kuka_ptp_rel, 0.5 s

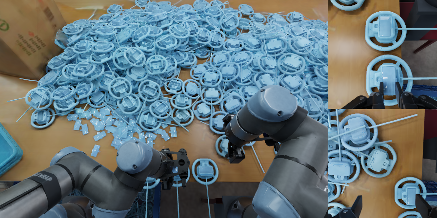R joints -40 -53 -141 -76 90 140, 245 -219 138, 0 0 -100, -100 0 0, 88. L joints -120 -77 -151 -32 73 -302, 164 -34 54, 0 -34 -94, -100 -1 0, 23. Camera 78 -1 750, 45 0 -89, 0 -100 0

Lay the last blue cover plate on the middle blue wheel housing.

R: GRIP(87.4)
L: PTP_REL {A1 -0.23, A2 -1.24, A3 -0.27, A4 1.61, A5 0.02, A6 -0.24}
L: GRIP(0.2)
